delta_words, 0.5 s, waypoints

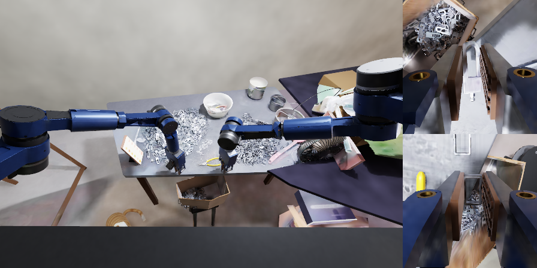R 117 781 416, 0 100 0, 41 0 -91, 13. L -111 782 407, 0 100 0, -76 0 65, 12. Base. Camera 818, 0 77 63, 100 0 0

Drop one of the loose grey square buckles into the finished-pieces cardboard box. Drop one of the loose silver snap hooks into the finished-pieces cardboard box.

R left 18 down 6 near 13 tipaway 0 close 13 L right 19 down 7 near 14 cw 11 close 12 B500500500
